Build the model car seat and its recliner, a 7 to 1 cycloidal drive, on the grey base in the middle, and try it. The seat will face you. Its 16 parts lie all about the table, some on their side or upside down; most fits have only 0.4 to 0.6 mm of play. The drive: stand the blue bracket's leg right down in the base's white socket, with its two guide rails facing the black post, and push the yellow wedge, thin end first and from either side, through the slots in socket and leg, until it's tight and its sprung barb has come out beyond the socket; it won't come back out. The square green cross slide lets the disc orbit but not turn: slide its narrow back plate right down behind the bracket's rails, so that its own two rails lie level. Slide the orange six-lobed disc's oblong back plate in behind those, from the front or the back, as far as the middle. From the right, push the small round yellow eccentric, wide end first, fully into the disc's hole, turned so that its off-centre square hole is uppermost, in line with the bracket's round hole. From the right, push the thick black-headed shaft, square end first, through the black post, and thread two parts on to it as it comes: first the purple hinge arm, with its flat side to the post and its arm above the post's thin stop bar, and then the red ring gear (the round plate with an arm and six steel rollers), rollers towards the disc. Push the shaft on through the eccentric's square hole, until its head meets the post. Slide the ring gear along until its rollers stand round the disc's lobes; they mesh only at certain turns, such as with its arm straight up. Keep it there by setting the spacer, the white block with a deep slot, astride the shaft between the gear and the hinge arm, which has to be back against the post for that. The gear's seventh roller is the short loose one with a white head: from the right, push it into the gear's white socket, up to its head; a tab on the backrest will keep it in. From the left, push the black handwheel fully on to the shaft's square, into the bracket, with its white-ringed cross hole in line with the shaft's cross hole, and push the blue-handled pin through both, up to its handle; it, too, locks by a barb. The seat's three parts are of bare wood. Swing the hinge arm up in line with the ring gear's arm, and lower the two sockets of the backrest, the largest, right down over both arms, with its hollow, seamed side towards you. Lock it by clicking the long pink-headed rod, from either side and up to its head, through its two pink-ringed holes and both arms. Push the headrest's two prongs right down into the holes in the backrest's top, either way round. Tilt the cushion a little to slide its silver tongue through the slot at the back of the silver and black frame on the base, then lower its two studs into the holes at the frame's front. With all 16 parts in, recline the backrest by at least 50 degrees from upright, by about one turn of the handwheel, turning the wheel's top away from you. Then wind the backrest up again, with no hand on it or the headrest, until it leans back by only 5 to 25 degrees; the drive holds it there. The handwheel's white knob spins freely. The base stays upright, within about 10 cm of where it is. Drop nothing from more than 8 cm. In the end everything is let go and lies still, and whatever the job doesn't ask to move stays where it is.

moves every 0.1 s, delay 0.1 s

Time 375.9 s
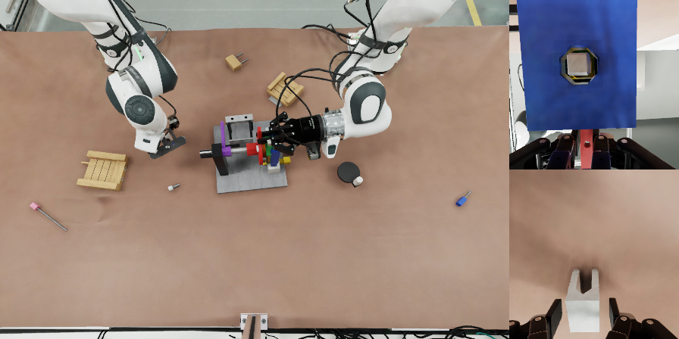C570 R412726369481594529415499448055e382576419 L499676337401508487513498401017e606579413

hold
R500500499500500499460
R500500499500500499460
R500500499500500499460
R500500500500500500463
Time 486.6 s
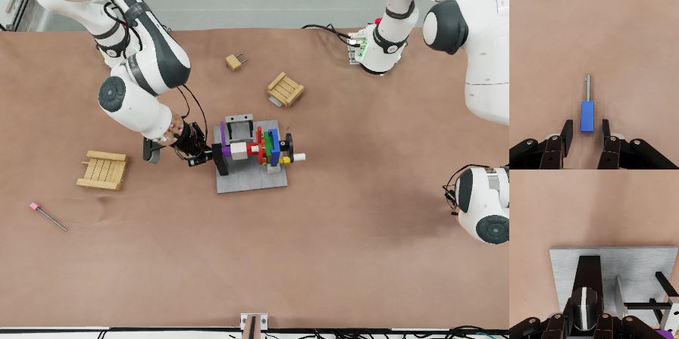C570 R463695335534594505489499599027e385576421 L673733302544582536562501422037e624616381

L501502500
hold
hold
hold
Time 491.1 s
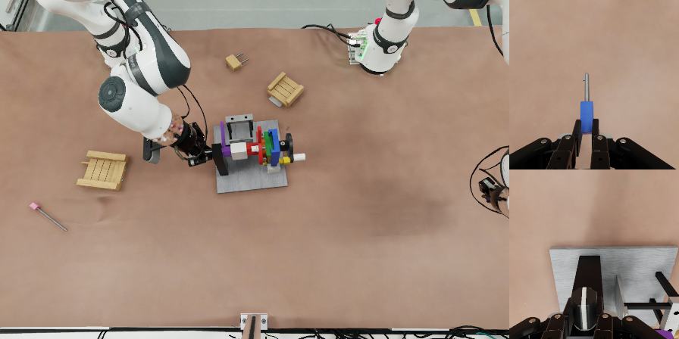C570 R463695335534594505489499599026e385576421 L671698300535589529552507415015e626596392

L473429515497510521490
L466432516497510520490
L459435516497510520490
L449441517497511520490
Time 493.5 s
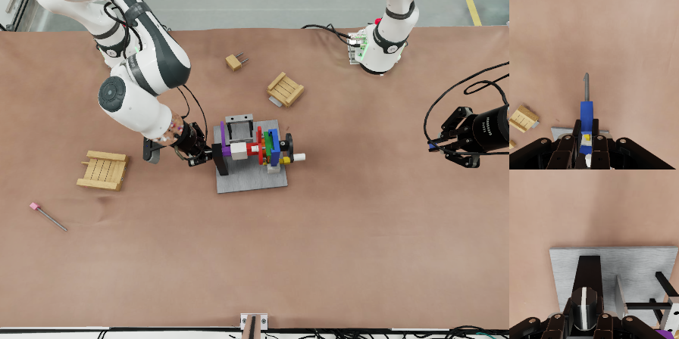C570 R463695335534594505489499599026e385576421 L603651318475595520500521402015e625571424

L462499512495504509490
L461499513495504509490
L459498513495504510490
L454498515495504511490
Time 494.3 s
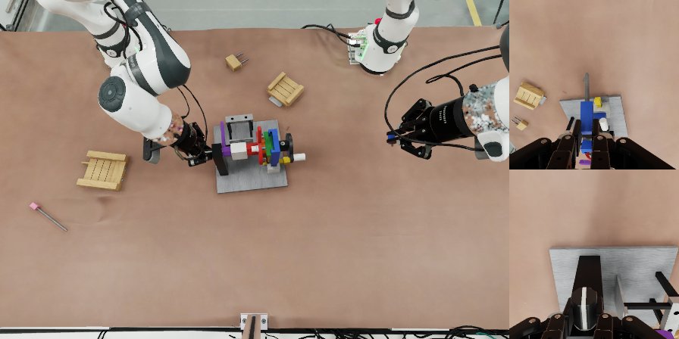C570 R463695335534594505489499599026e385576421 L579651324461590521486517402015e622569428

L464499512495503509490
L463499513495503509490
L461499513496503510490
L455499514496503511490
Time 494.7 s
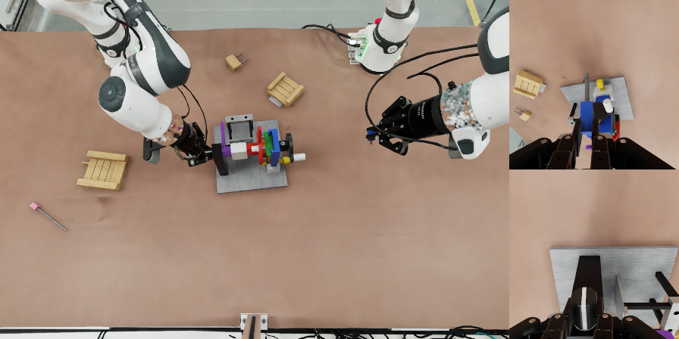C570 R463695335534594505489499599026e385576421 L567651327455586522479514403015e621569428

L464500512496502508490
L463501512496502508490
L461501512496503510490
L456501513496503511490
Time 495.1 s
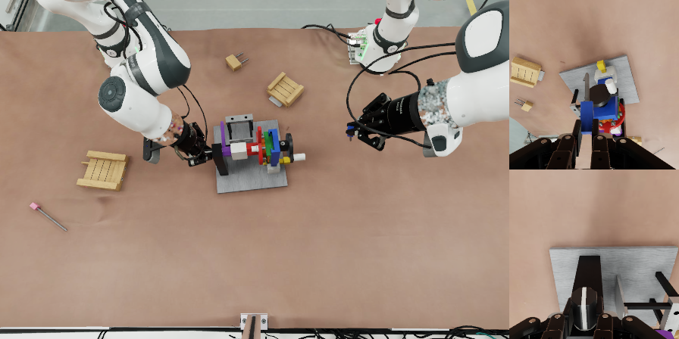C570 R463695335534594505489499599026e385576421 L555651330449582524473511404015e620569429

L465502510496502509490
L464504509496502508490
L461505509496502509490
L455506510496503511490
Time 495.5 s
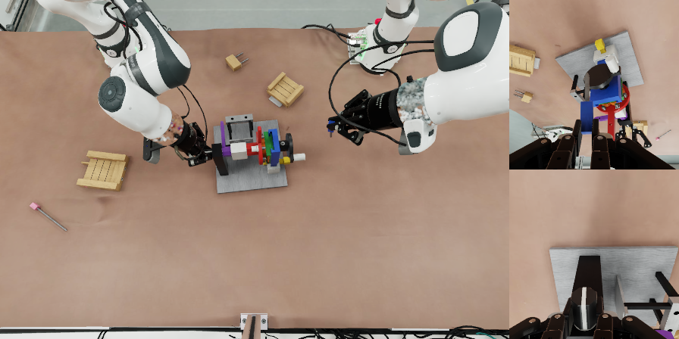C570 R463695335534594505489499599026e385576421 L543651334443578525467506406015e618569429

L463507507497502509490
L463513506497502509490
L462517505497502509490
L459520506497503510490
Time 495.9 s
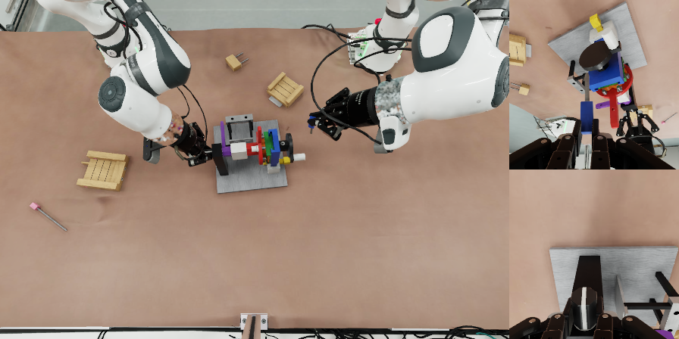C570 R463695335534594505489499599026e385576421 L532652337437573527462501408015e617570428

L467518504498502508490
L474522502498501507490
L481523499498500506490
L484524498498499505490
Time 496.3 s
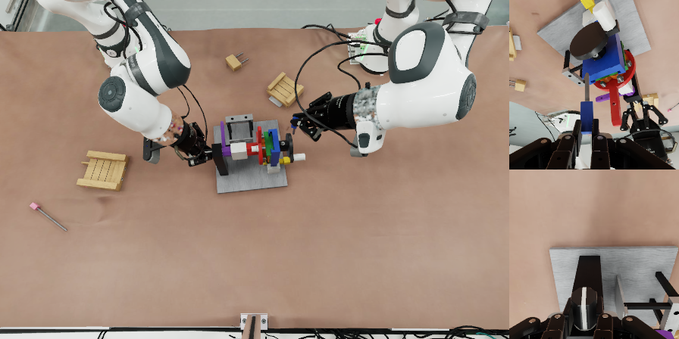C570 R463695335534594505489499599026e385576421 L523657340434569530457497410015e615571425

L486522499498499505490
L487519499499498504490
L491516499499498503490
L494514498499497502490
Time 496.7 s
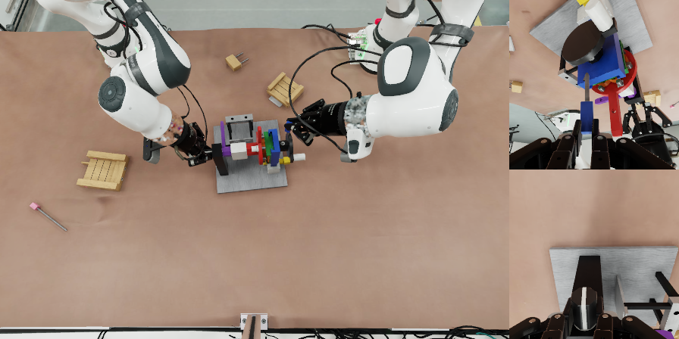C570 R463695335534594505489499599026e385576421 L519663340432566531455496411015e613573422

L496513497498497501490
L496513497498497501490
L496513498498497501490
L496513498498497501490
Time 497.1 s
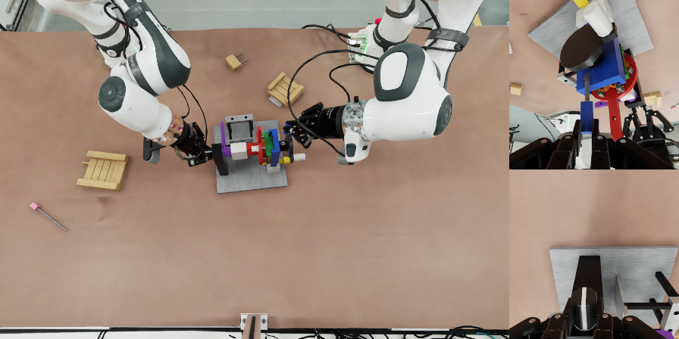C570 R463695335534594505489499599026e385576421 L519666340432566531455496411015e613574420

L496510498499497501490
L496507498499497501490
L496505498499497502490
L496504498498497502490
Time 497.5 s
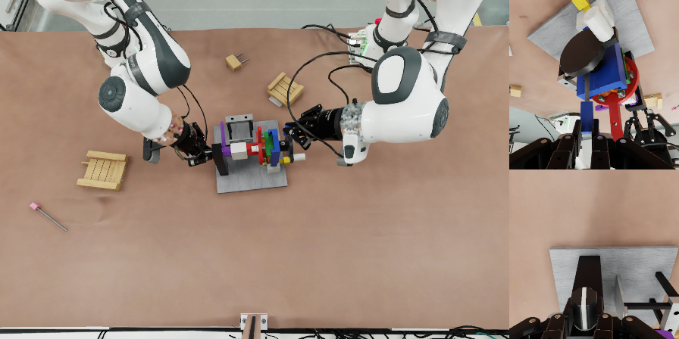C570 R463695335534594505489499599026e385576421 L519668340432566531455496411015e613574420

L496504498498497502490
L497504499499497501490
L499502500
hold
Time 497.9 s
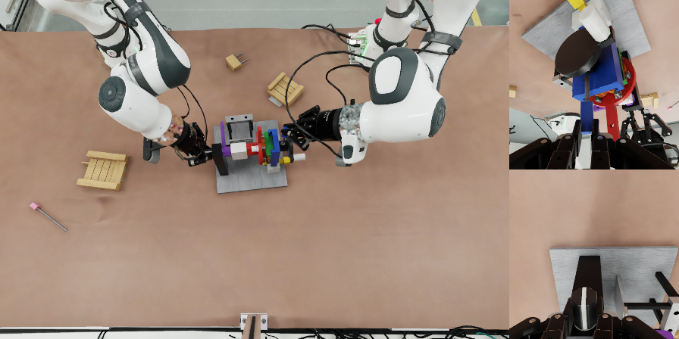C570 R463695335534594505489499599026e385576421 L518669340430566529457494410015e613574420

L502499500
L502498500
L502498500
L502498501
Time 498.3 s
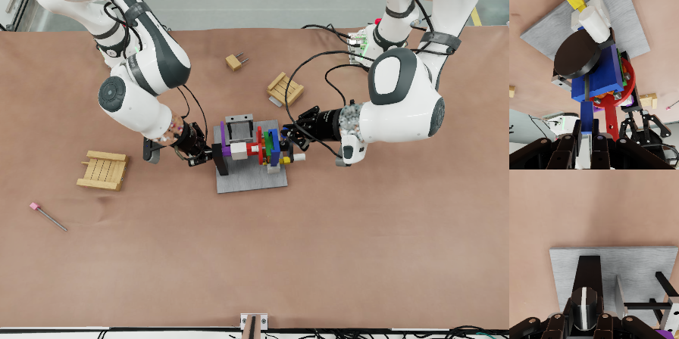C570 R463695335534594505489499599026e385576421 L518669339430566528458494409015e613574420

L501498501
L501498502
L501498502
L501498502
L500500503500499501490
L499502504500499503490
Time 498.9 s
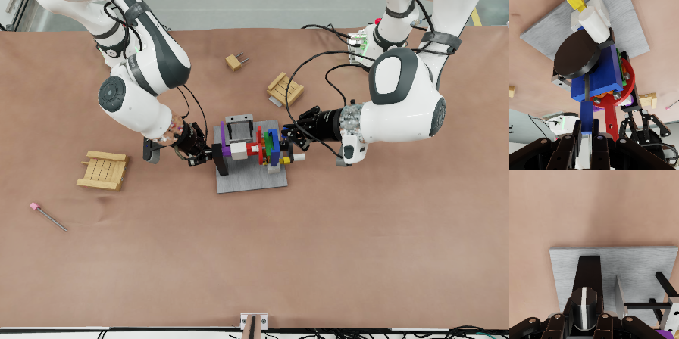C570 R463695335534594505489499599026e385576421 L518669339430565528458494409015e613574420

L499503503
L500504502
L501503500
hold
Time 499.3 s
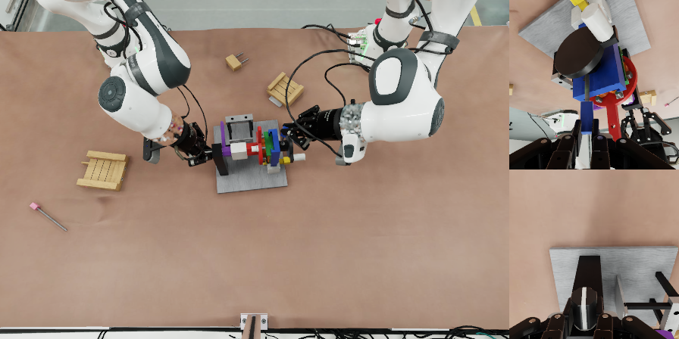C570 R463695335534594505489499599026e385576421 L518669340428564528459493409015e613574420

L500501499
L499502499
hold
hold
hold
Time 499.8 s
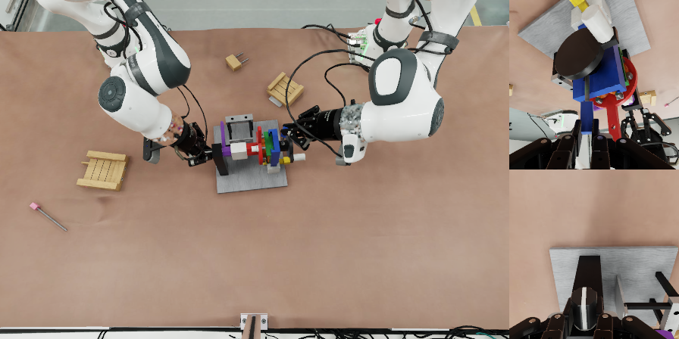C570 R463695335534594505489499599026e385576421 L518670340428564528459493409015e613574420

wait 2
L500502499
L500502499
L500502500
L500503500
L500503499
L499504499
L499504499
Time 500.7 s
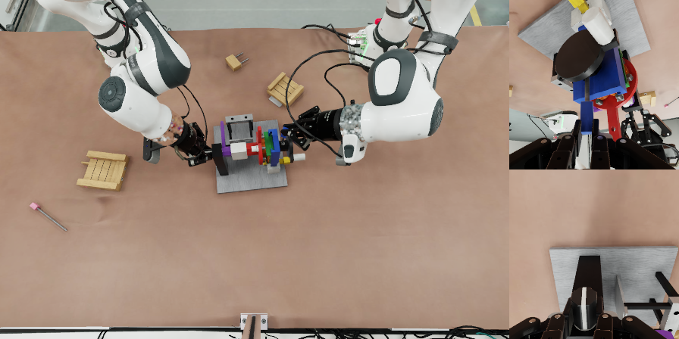C570 R463695335534594505489499599026e385576421 L518670340428564527459493409015e613574420

L499505499
L499505499
L499505498
L499506498
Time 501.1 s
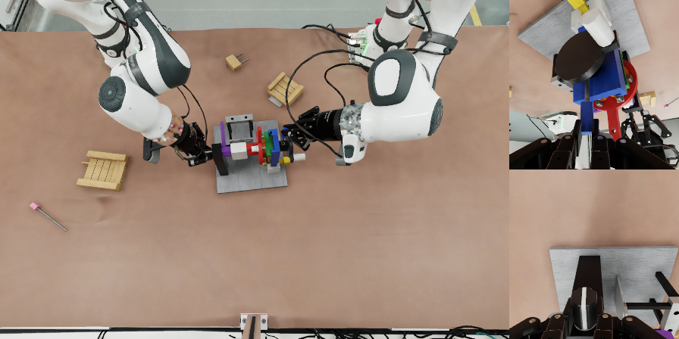C570 R463695335534594505489499599026e385576421 L518671340428564527459492409015e613574420

L498505499
L498505499
L498505499
L498504499
L498504499
L498504499
L498504499
L498503499
L498502499
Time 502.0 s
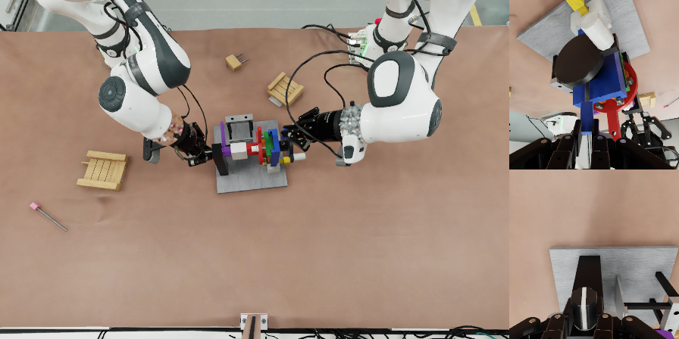C570 R463695335534594505489499599026e385576421 L518672340428564527459492409015e613574420

hold
hold
L499498499
L499498500
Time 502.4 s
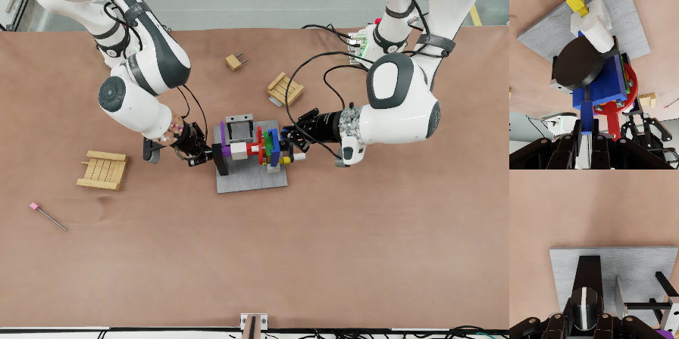C570 R463695335534594505489499599026e385576421 L518673340428564527459493409015e613574419

L499498500
L499498500
L499498500
L499498500
L499498500
L499499499501499500490
L499501499
L499502499
L499504499
L499506498
L499508498
L499511498
L499513498
L499515499
L499516499
L499517499
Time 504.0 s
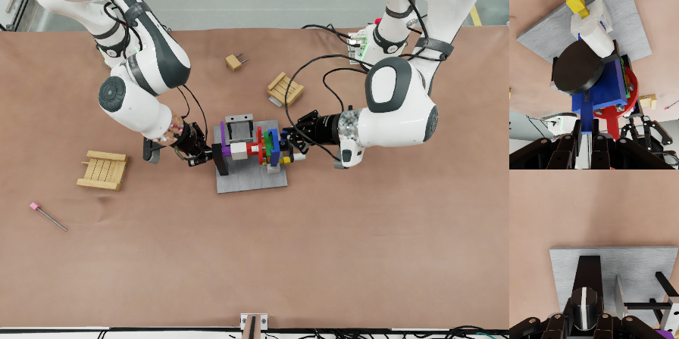C570 R463695335534594505489499599026e385576421 L518675340428563528459494409015e612575418

L500517499
L500516499
L500515499
L500513499
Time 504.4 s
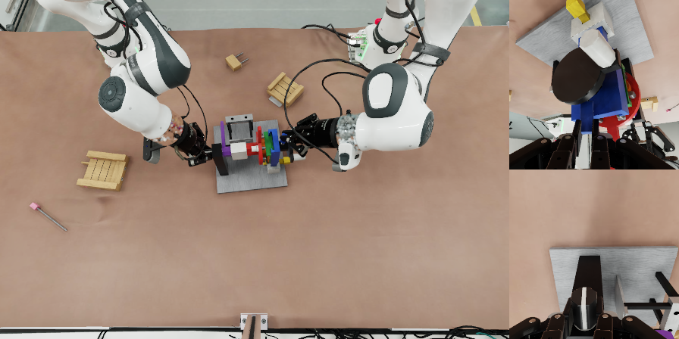C570 R463695335534594505489499599026e385576421 L518678340428563529459494409015e612577416

L500512499
L500512499
L500512499
L500510499
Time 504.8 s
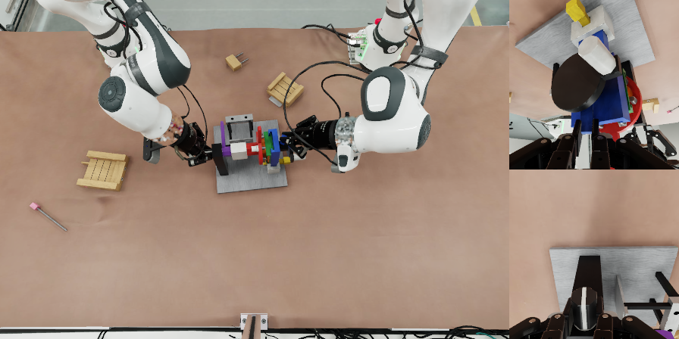C570 R463695335534594505489499599026e385576421 L518680340428563529459495409015e612577415

L500508499
L500506499
L500505499
L500504499
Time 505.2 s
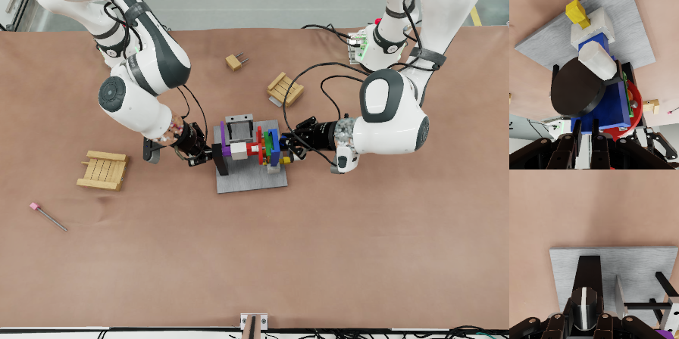C570 R463695335534594505489499599026e385576421 L518682340428563529459495409015e611578414

L500504500
L500504500
L501504500
L500504500
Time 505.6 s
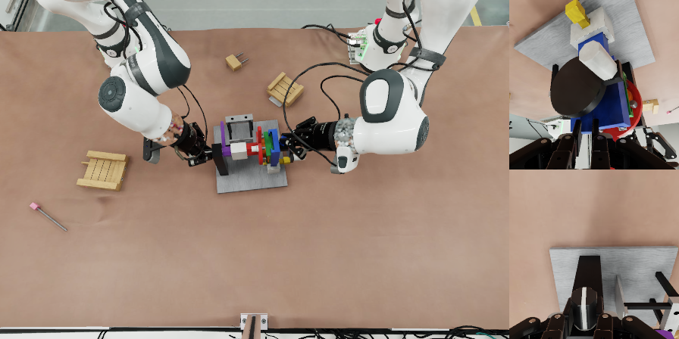C570 R463695335534594505489499599026e385576421 L517682340428563529459495409015e611578414

L500504500
L500504500
L500504500
L500504500
L501504500
L500502500499499500490
R500501500 L500500500500500500490
R500500500500500500529 L500500500500500500514
R500500500500500500529 L500500500500500500512
R500501500500500500529 L500500500500500500512
R498500499500500500520
